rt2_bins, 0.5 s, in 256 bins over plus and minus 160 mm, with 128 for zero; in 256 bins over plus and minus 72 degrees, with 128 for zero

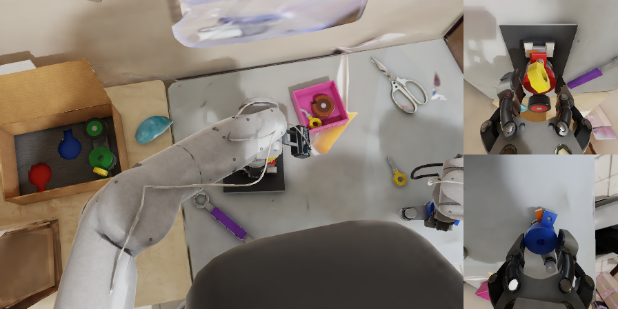R 220 -457 44, -9 -24 -97, -94 34 0, 61. L 404 -50 65, -1 0 -100, -99 11 1, 61. Camera 183 36 1088, 23 -4 -97, -16 -99 0

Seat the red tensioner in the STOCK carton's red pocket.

0 128 128 128 128 128 128 213 128 128 137 128 128 128 212
